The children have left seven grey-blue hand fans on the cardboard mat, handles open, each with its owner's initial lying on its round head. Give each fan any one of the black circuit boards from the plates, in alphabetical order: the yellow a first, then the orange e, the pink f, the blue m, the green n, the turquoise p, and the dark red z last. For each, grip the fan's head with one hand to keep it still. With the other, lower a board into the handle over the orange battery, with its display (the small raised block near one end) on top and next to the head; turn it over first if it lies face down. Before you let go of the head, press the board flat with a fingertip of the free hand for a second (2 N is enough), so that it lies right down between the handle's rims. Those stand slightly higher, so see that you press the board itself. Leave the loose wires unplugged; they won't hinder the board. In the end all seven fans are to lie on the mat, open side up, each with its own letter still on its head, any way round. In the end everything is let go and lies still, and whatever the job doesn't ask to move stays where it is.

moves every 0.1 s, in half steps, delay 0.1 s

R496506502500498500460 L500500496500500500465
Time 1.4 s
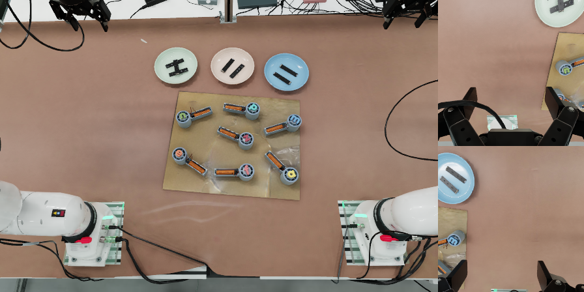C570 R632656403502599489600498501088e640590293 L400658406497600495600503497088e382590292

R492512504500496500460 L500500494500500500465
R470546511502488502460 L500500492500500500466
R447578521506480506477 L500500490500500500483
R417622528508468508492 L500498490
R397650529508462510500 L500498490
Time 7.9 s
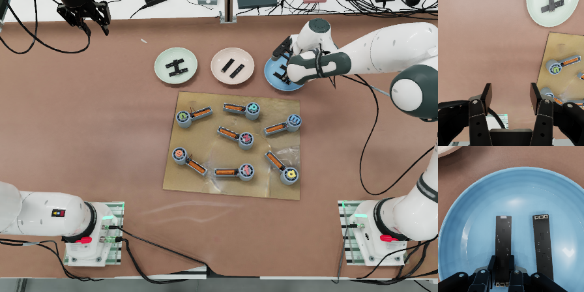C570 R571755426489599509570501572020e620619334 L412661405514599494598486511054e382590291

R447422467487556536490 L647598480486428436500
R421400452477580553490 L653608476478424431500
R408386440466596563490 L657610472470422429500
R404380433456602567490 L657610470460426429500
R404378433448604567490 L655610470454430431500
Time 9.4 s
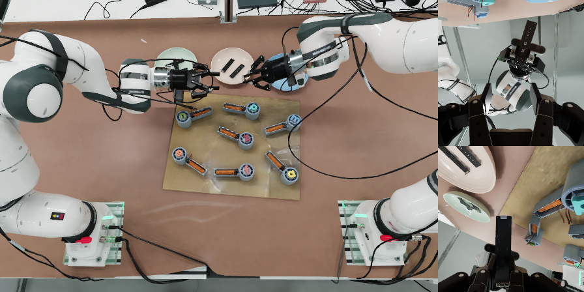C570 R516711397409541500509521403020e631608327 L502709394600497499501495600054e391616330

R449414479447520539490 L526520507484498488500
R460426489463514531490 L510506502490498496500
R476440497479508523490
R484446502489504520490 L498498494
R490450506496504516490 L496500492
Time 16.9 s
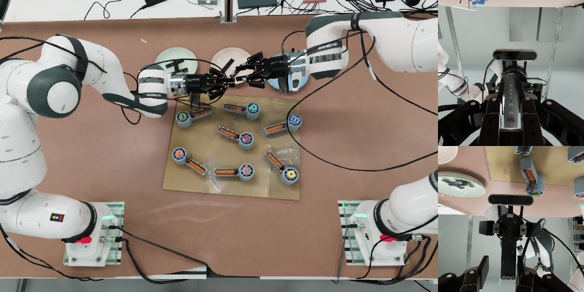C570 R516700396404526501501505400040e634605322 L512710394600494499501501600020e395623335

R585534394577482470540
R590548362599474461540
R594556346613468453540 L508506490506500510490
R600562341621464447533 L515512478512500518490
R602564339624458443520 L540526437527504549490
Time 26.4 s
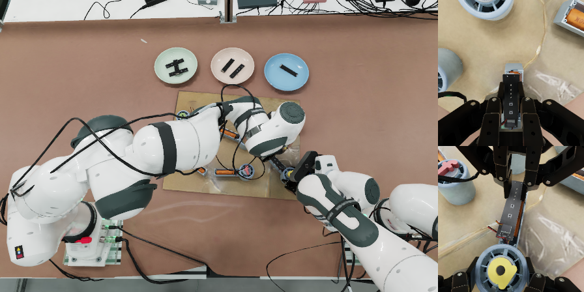C570 R563749314458585533562500579060e614610224 L547743331500600499576501565020e445628290

R502514496 L510514500
R502514496 L510512502
R502514496 L512510502
R502514496 L510510502
R502514496 L510510502
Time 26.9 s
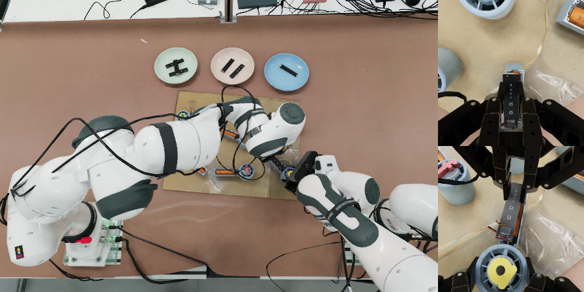C570 R563749314458585533562500579060e614610224 L547744331500600499576501565020e446628290

R502514496 L508510500
R502514496 L508506502
R502514496 L504504502
R502514496 L502500504
R502514496 L500498504
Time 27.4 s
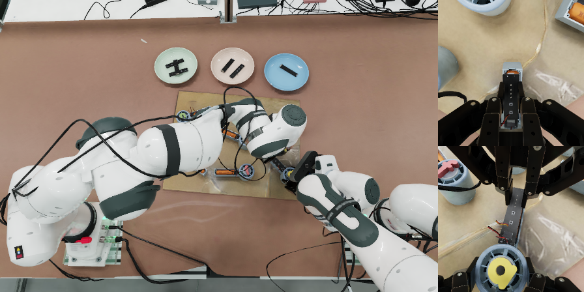C570 R563749314458585533562500579060e614610224 L549745331500600499576501565020e447630290

R502514496 L498498502
R502514496 L498498502
R502514496
R502514496
R502514496
R502514496
R502514496
R502514496 L498498498500498500514
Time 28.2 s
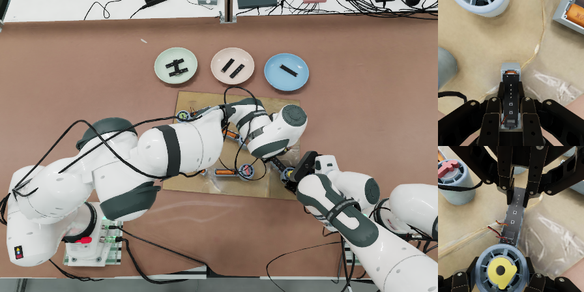C570 R563749314458585533562500579060e614610224 L549745332500600500576500565020e447630290

R502514496 L498496498500498500511
R502514496 L498490498500500500511
R502514496 L498486500500500500505
R502514496 L500486500
R502514496 L500486502
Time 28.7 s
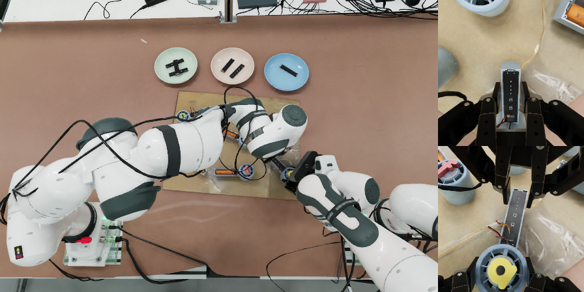C570 R563749314458585533562500579060e614610224 L549745332500600500576500566031e447630290

R502514496 L510488508
R502514496 L518490516
R502514496 L518494516
R502514496 L516500514
R502514496 L512512510
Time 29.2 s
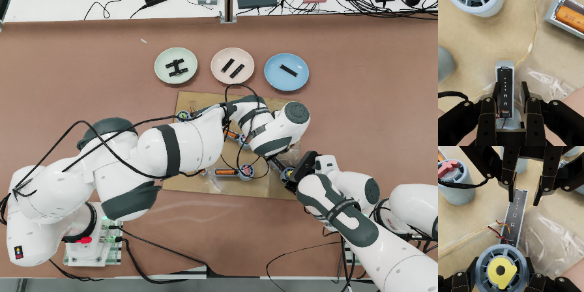C570 R563749314458585533562500579060e614610224 L551742333500600500576499566031e447631290

R502514496 L508520508
R502514496 L504520506
R502514496 L504520506
R502514496 L504518506
R502514496 L506518506
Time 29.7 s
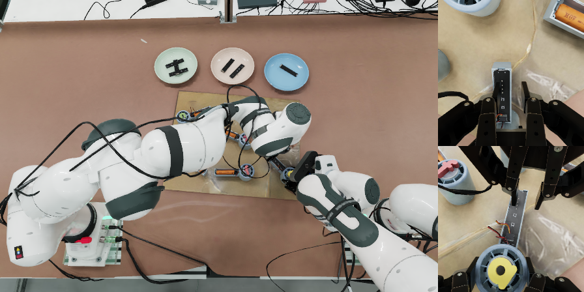C570 R563749314458585533562500579060e614610224 L551745333499600500576500565031e448633291

R502514496 L506516506
R502514496 L508514506
R502514496 L506514506
R502514496 L506514506
R502514496 L506514506
R502514496 L506514506
R502514496 L506514506
R502514496 L506514506
R502514496 L504514504
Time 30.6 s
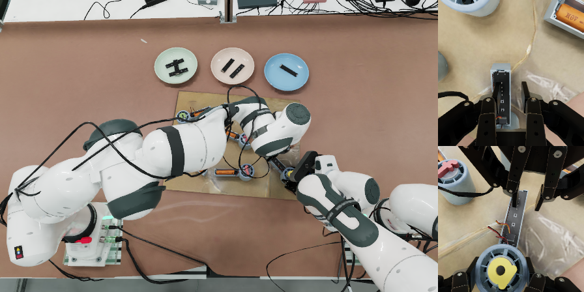C570 R563749314458585533562500579060e614610224 L551746334500600500575500566031e449634291

R502514496 L502514502
R502514496 L502514502
R502514496 L502512500
R502514496 L502512500
R502514496 L500512500
R502514496 L500512500
R502514496 L500512500
R502514496 L500512500
R502514496 L500512500
R502514496 L500512500
R502514496 L500512500
R502514496 L500512500
R502514496 L500512500
R502514496 L500512500
R502514496 L500512500
R502514496 L500512500
R502514496 L500504500
R502514496 L500494500
R502512496 L500470500
R502510496 L500448502
R502506496 L484422516500504500500
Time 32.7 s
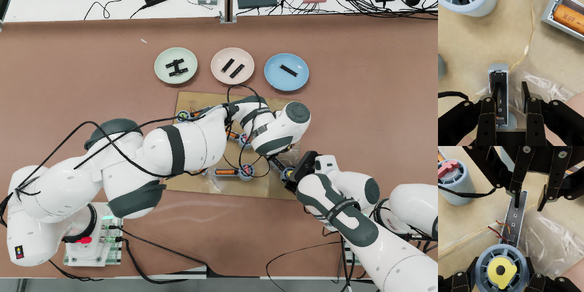C570 R563749314458585533562500579060e614610225 L552745335500600500575500566031e448633292

R502500496 L463400527498506502500
R502500496498500498529 L420400560498512502515
R502502496498500498529 L386406587500516504515
R502498496498498496529 L353432608500520504515
R504494500500500496521 L331452614500522506500
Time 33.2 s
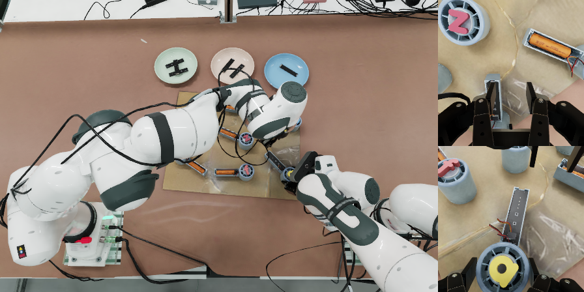C570 R563749313458585531562502579081e615608226 L545733349502600500578499563046e443627296

R508466508502500496508 L325468611500522504500
R510440512 L329474610502524502500
R511408524500506504500 L333478606502524502500
R513390528492512510500 L337478604502524502500
R514384562473534527500e639414626 L341476604502524502500
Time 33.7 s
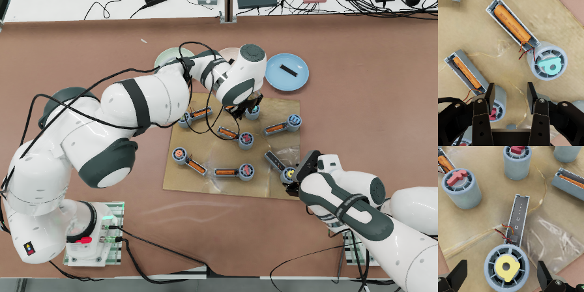C570 R563737314457585531563504577088e626599236 L513732378500600498585501552046e431619307

R512380594457552541500e645432622 L343476606504524500500
R504380638438572558500e625450613 L347476606504524500500
R497372676424588572500e603464601 L347476606504524500500
R489372694412596580466e578472594 L349476604502524500500
R485374702406598584466e554478593 L353476604502524500500
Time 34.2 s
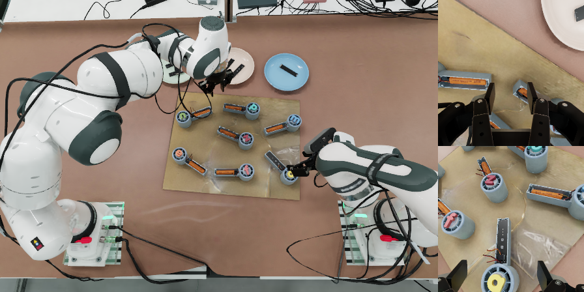C570 R564725329445581522578540548078e639590253 L486732404500600498591500541046e421617316

R489384690412588576467e536482585 L355476606502524502500
R489394672424574564484e516486576 L361476610502524502500
R490418636449550543500 L369482613502524502500
R488442594471528523500 L375492615500524502500
R485456556488514510500 L391522603500522504500
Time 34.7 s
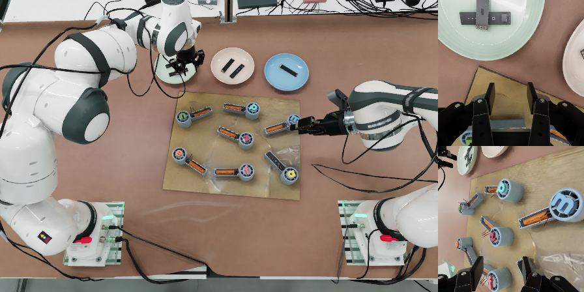C570 R564716350428568515568573494054e643588265 L458731427501600500596499530046e413621325

R485456540496506506500 L406546592500520504500
R489454536 L436566568498516504500
R491450534504502504500 L459572549498514502500
R493450536506502504500 L485556530500510502500
R493450536506502504500 L502538518500508500500
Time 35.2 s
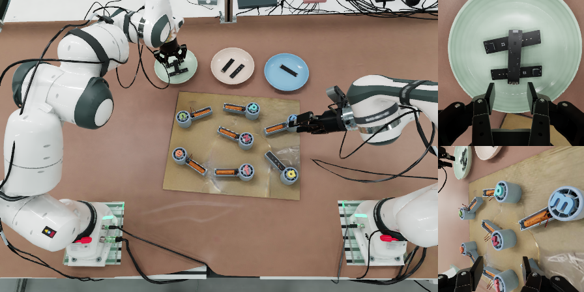C570 R563715351428568514568573492054e642588267 L445746439499600498597501524046e410630334

R495454532506502504500 L510510510502506498500
R499466520 L512492506502506498500
R502478506 L508480504502506498500
R502488496 L506478502502506498500
R502496492 L504478500
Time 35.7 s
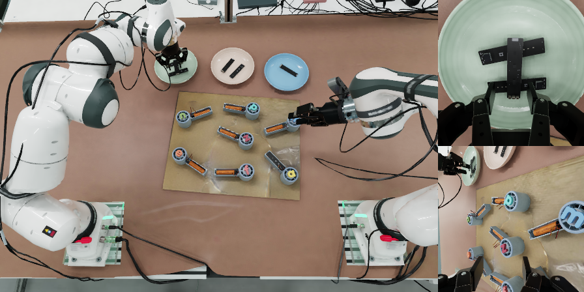C570 R562709356427566517566575493054e642588266 L446748440499600499597501523046e411634336

R504504490 L504480498
R504508490 L502482496
R504508490 L500484494
R502504494 L498488494
L498492492
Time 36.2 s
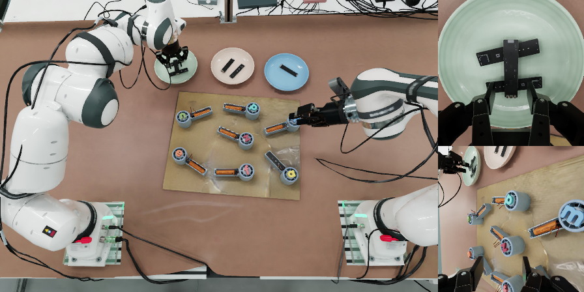C570 R563710355427567516566574492054e643588265 L447746441500600500598500521046e410633336

L496496490
L494500490
L494502490
L494502492
L496500494
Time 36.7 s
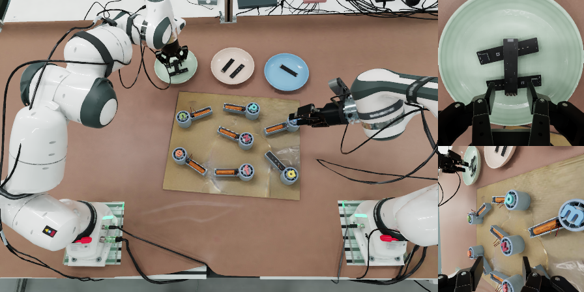C570 R563710355427566516566574493054e643588265 L446746440500600499598500521046e410632336

hold
hold
hold
hold
hold
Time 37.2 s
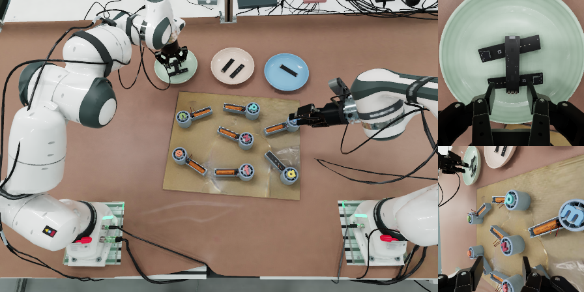C570 R563710355427567516566574493054e643588265 L446746439500600499598500521046e410632336

hold
L500512502
L500520502
L500540504
L502556506
L502554510
L504548514
L504534516
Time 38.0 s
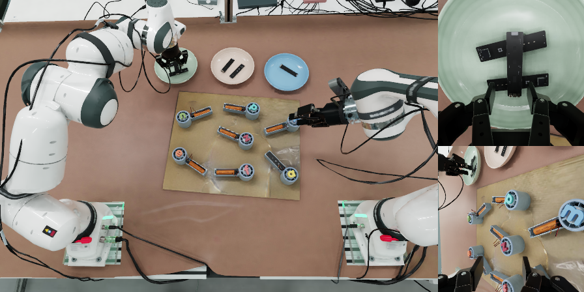C570 R563710355427567516566574493054e643588265 L446752437499600498598501521046e410633336

L504520518
L504512518
L504510518
L504510516
L504510514
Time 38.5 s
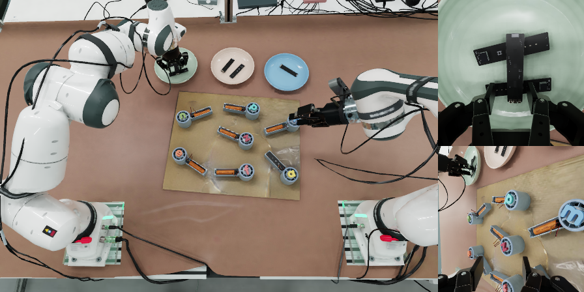C570 R563710355427567516566574493054e643588265 L446753438499600499598501521046e411635337

L506508512502498500460
L504504508502498500460
L504500506502498500460
L498504500500498500471
L498504498500498500480
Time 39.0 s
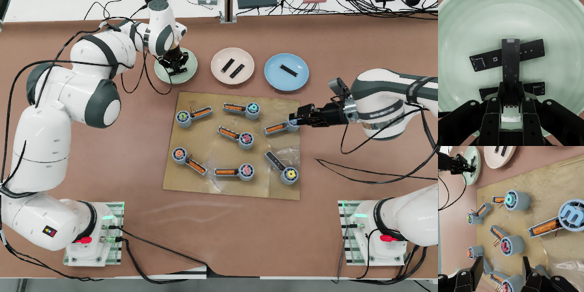C570 R563710355427567516566574493054e643588265 L447754440500600500598500520020e411636337

L498504498500498500480
L498504498500498500480
L498504498
L498504498
L498504498
L498504498
L498504496
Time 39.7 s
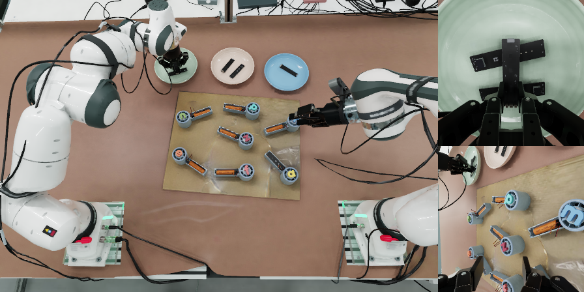C570 R563710355427567516566574493054e643588266 L446754440500600500598500521020e409635337

L498504496
L498496496
L498490496
R498502500 L504474492498504496490
R498502502 L510460488498508492490
R484498514486508508500 L539442467503530472490
R469494527474516515500 L569426448505548450490
R434486558445532531500 L596408419512568430490
R440488560453528527500 L570412420511556444490
R420490588437536536500 L570408408518558442490
R438502574453528527500 L554422421515546456490
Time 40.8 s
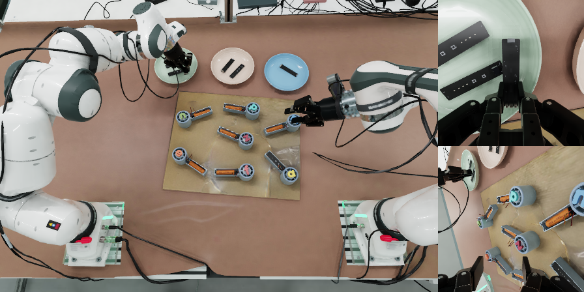C570 R555706359421560511552576461054e640588273 L462745433537593501592463486020e399626336

R415496596431536536500 L570422416523552449490
R434500578447528529500 L558432428523542457490
R411490600427536538500 L570428422531548449490
R432496582445528531500 L556432429529540457490
R411490600425532536500 L566428426537542451490
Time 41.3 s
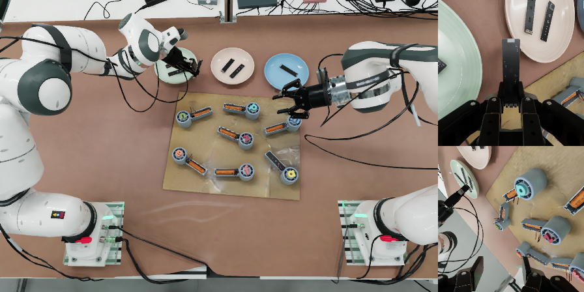C570 R544704369413549504532562428054e634589288 L474737423563578501571443459020e388621335

R434496582445524527500 L556432433537536457490
R413490602425530534500 L570432426543540449490
R434496584445524527500 L562440438539534455490
R421494594429524530500 L574442434545532449490
R444500575451518523500 L567446448543524455490
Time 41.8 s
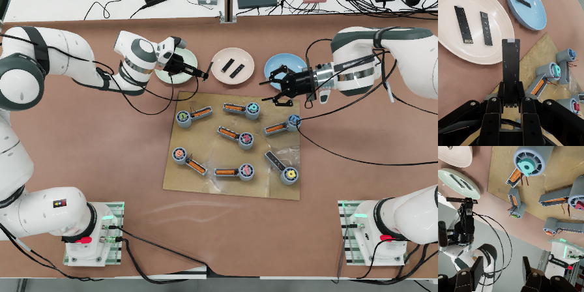C570 R532701380407536499513530405054e628594302 L486728413584555501541439432020e376622337

R430496588435520528500 L580442438551526445490
R446500573453516523500 L569444446545522451490
R442498574449516523500 L578438440553520445490
R458504559468512517500 L561446456543512455490
R452500563461512519500 L575436446553512445490
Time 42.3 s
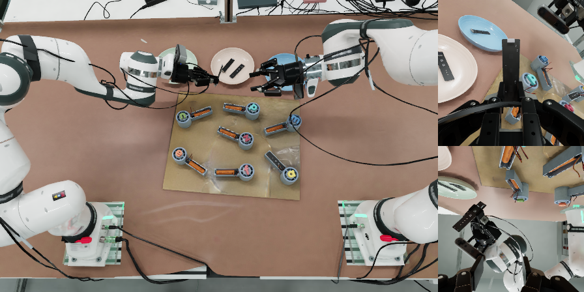C570 R523699388403526496504499400054e624600313 L498721404596527501514454412020e364635342

R459500555468510517500 L574434444553508445490
R463500551472510515500 L574432444553506445490
R473504543484508512500 L557438455539504455490
R479506535490508510500 L539444471527502465490
R485506530494508508500 L520450489517500476490
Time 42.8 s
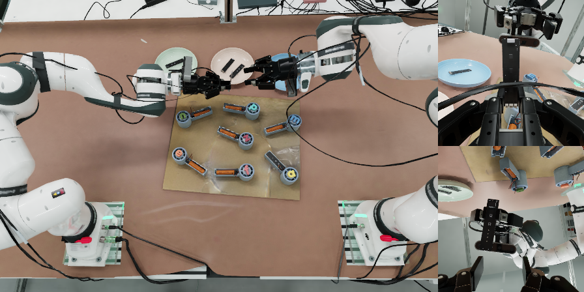C570 R519698393402521494502484401054e622603318 L509716394600502500501477403020e357651347

R487504526496508508500 L510454496512500484490
R487504526498506508500 L508456498510500488490
R489504524498506508500 L506460496508500490490
R489506520500506506500 L508462494508500492490
R494508514 L508464494506500492490
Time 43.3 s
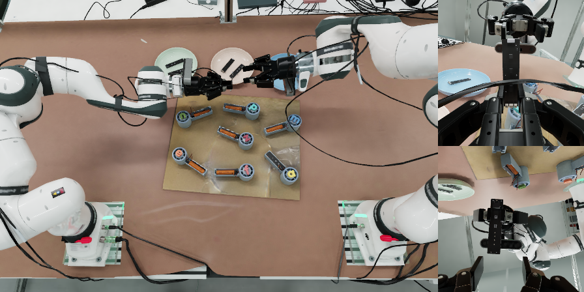C570 R518698395402518496500481402054e622604319 L510714395600497501501480402020e356656348

R496506508 L506470494504502494490
L502482494
L498494494
R502496498 L496500496
R502496498 L498502496
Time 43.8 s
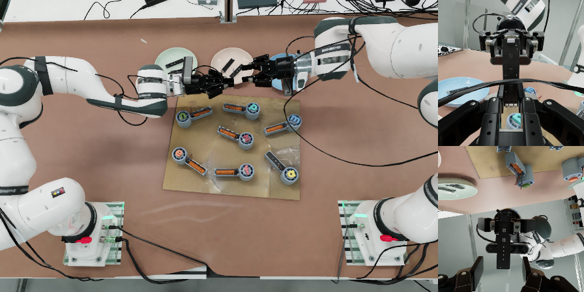C570 R517699396401517497499482402054e621606321 L511710395600494501500482402020e356655348

R502498496 L498502496
R502498496 L498502494
R502498496 L498502494
R502498496 L498502494
R502498496 L498502494
R502498496 L498502494
R502498496 L498502496
R502498496 L498502496
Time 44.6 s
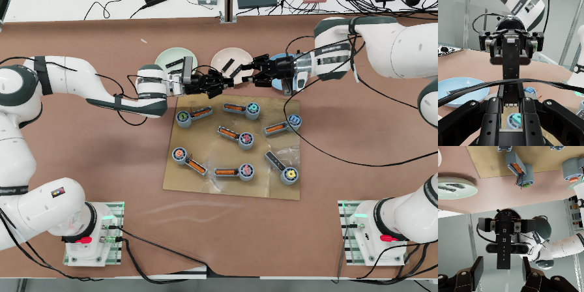C570 R517699396401517497500483402054e621606321 L511710394600494501500482402020e356655347

R502498496
R502498496
R502498496
R502500496
R502502496
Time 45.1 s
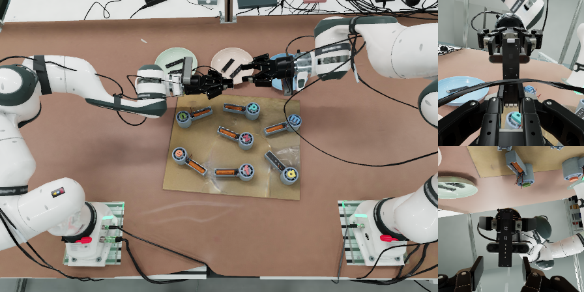C570 R517699396401517497500483401054e621605321 L511710394600495500499482402020e356654347

hold
hold
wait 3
R492502502
R486506502
R468510499498500500500
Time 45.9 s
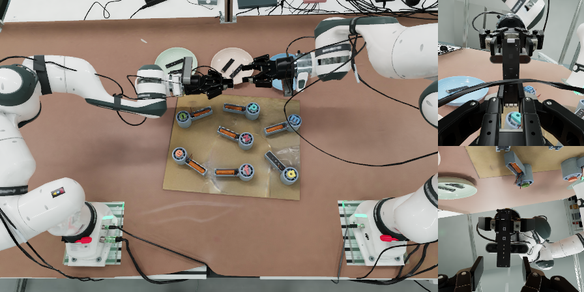C570 R517699395401516497500482402054e621605320 L511710394600495500499482402020e356654347

R454516501
R452520503
R456522507
R466522513
R475520519
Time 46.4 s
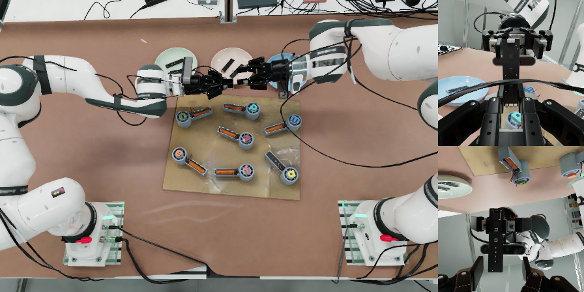C570 R512699393401516497500481402054e620606320 L511710394600495500499482402020e356654347

R481518522
R483518522
R483518520
R484516516
R488512510500500498460
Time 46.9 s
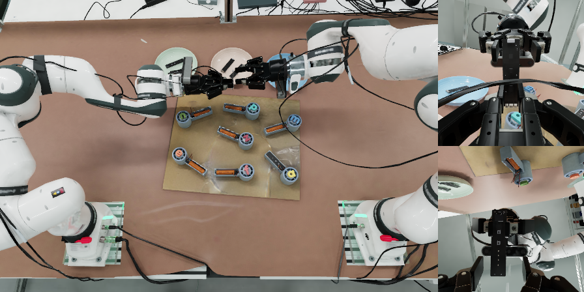C570 R510700395401517498499481402054e619607321 L511710394600495500499482402020e356654347

R492508506500500498460
R498502502500500498460
R504496500500500500465
R506494500500500500480
R506494500500500500481
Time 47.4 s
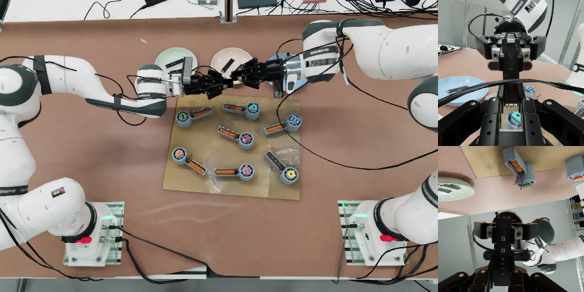C570 R509702395402517497499482402020e618608323 L511710394600495500499482402020e356654347

R506494500500500500481
R506494500
R506496498
R506496498
R506496498
R506496498
R506496498
R506496498
R506498498
R506498498
R506498498
R506498498 L500504500
R504498498 L500504500
R504500498 L500504500
L500504502
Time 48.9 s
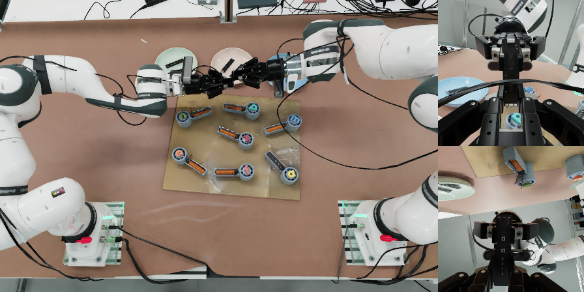C570 R509701395402517497499482402020e618608322 L511710394600495500499482402020e356654347

L498504502
L498504502
L498504502
L498504502502498500520
L498504502502498500520
L498504502502498500520
L498502502502498500513
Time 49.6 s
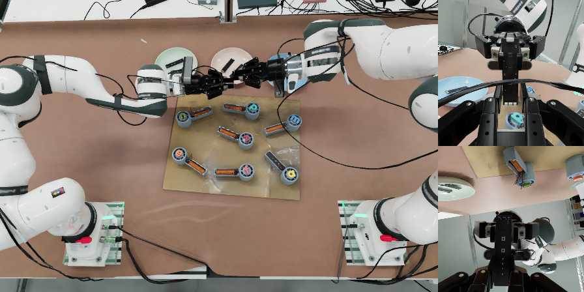C570 R511701397402518498498482402020e618608322 L511711394600495500499481402039e356654347

R490500490 L500496502
R486502486 L502494502
R486502486 L502494500
R488502490 L502494500
R492504494 L502494500
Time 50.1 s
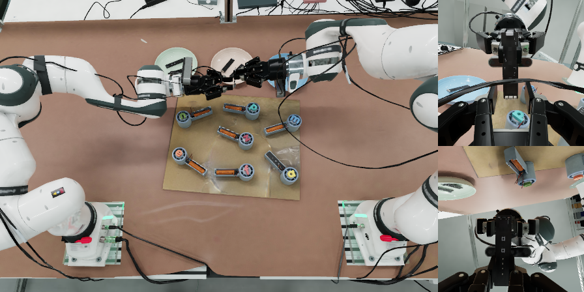C570 R510701395401517498499481402020e619608322 L511711394600495500500483402040e356654347

R496504498 L502494500
R498504502
R500504502 L492500502
R500504502 L484502502
R500504502 L464504497
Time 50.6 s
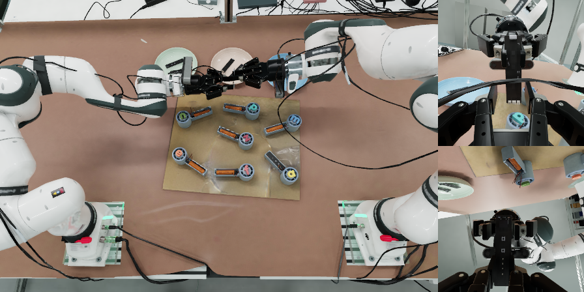C570 R510701395401517497500481402020e618608322 L510710395600494501500483402040e354654347

R500504502 L448506491500502504500
R496508494510498494490 L429516462510510516500
R492514484520496491490 L414526436517518528500e455412459
R479526451551488477490 L397542393531532549540e474352441
R470534421577482464490 L384556363538544567540
